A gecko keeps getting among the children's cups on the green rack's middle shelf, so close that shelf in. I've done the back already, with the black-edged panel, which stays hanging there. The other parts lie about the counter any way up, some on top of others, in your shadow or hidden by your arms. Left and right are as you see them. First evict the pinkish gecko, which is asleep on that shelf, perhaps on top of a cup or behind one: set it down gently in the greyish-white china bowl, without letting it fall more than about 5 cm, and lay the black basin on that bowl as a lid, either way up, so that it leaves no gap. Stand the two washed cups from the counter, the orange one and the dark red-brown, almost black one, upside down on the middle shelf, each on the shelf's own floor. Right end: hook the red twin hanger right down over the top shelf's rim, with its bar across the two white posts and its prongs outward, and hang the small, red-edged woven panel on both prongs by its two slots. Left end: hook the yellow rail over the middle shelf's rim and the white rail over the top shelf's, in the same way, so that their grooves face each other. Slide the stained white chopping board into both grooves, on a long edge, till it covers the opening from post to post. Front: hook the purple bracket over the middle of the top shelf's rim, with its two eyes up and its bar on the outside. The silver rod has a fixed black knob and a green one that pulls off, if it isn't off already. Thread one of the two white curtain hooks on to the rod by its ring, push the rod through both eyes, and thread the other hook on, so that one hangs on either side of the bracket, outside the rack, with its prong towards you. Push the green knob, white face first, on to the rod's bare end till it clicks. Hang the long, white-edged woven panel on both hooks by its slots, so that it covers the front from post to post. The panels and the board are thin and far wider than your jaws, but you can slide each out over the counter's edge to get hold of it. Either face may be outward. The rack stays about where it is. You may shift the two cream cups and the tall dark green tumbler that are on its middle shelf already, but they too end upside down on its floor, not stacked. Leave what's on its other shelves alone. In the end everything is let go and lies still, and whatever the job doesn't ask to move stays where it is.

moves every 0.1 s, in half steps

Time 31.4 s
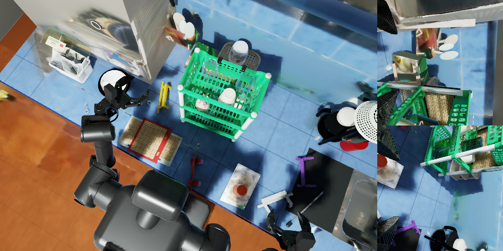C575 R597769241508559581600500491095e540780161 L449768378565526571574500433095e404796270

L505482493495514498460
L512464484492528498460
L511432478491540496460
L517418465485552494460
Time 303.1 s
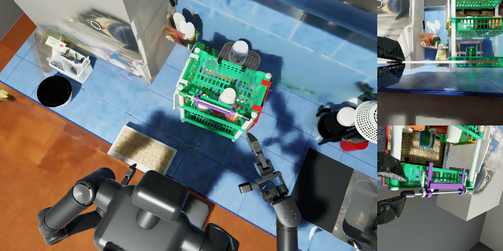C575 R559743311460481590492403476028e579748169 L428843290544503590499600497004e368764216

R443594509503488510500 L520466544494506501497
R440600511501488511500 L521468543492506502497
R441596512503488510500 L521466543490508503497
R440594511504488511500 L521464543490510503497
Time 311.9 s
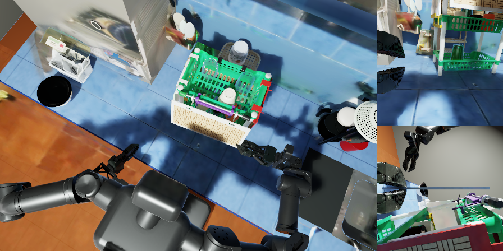C575 R552778305407501536535524591004e584758203 L435817310561534571486593467018e344731239

R504498503
hold
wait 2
R504504507
R507510512502502499496
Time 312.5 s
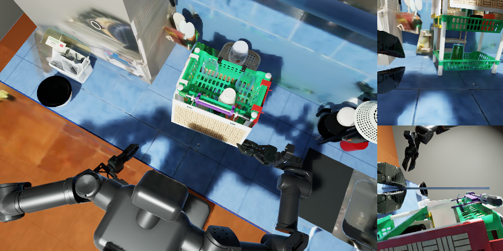C575 R553778305407501536535524591004e584758203 L435817310561534571486593467018e344731239

R504514516
R504514516
R503510514
R505508513
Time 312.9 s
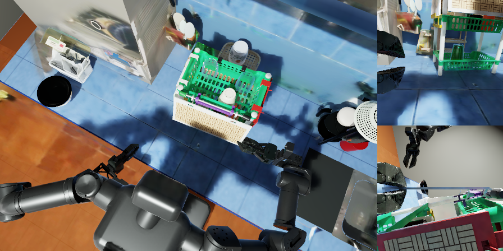C575 R554780308407501536536524590004e583760207 L435817310561534571486593467018e344731239

R504508511
R503508510
R503508510
R503508510
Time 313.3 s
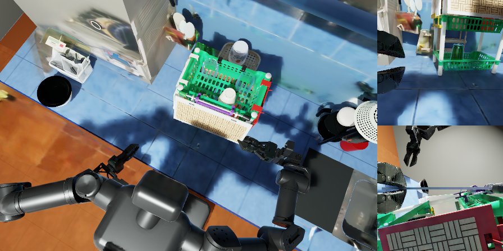C575 R555782310407501536536524590004e582761210 L435817310561534571486593467018e344731239

R502508508
R502508508
R500506504
hold
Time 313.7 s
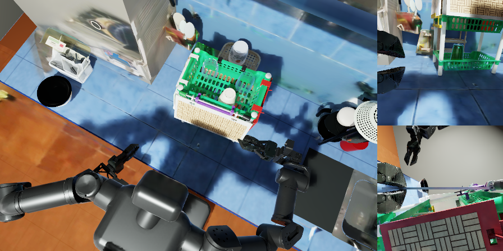C575 R555783312407501536536524590004e581762212 L435817310561534571486593467018e344731239

hold
hold
R500502500502500499514
R500502500502500499510
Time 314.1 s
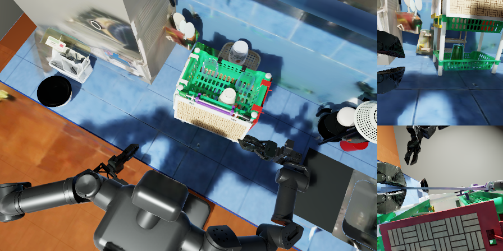C575 R555783312407501536536523591005e581762212 L435817310561534571486593467018e344731239

R499502498500500500508
hold
hold
hold
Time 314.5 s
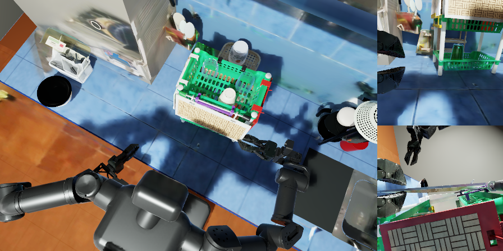C575 R555783312407501536536523591013e581762212 L435817310561534571486593467018e344731239

hold
hold
hold
R516498496
R531498490
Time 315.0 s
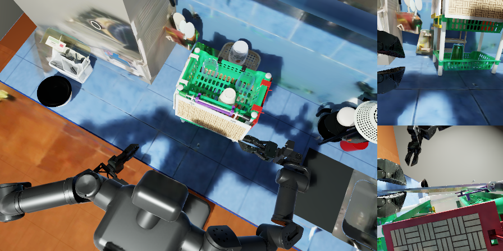C575 R557784310407501536535523591013e581762212 L435817310561534571486593467018e344731239

R547496486
R557496482
R555496483
R550496486
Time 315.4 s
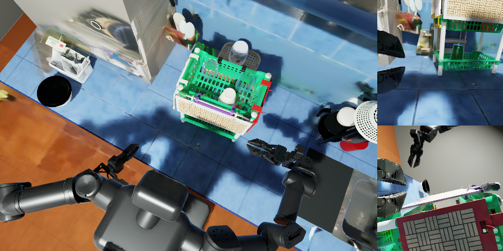C575 R567784306407501536535523591013e582761213 L435817310561534571486593467018e344731239

R527496494
R509494504
R500496504
R501496502
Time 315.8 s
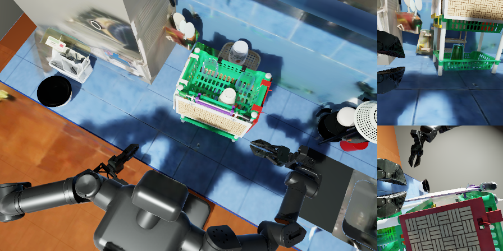C575 R569783306407501537536523590013e582760215 L435817310561534571486593467018e344731239

hold
hold
hold
hold
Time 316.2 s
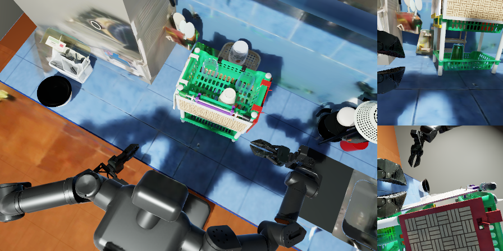C575 R569783306407501537536523591013e582760215 L435817310561534571486593467018e344731239

hold
hold
hold
hold
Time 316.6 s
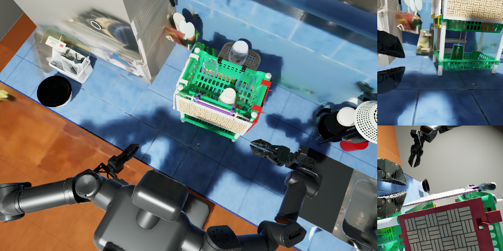C575 R569783306407501536536523591013e582760215 L435817310561534571486593467018e344731239

hold
hold
hold
hold
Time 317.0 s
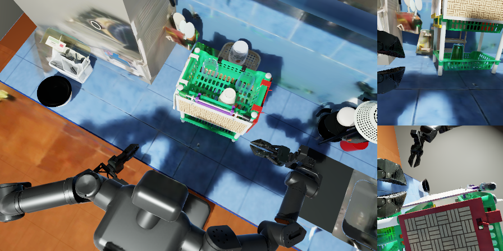C575 R569783306407501536536523591013e582760215 L435817310561534571486593467018e344731239

hold
hold
hold
hold
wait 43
done
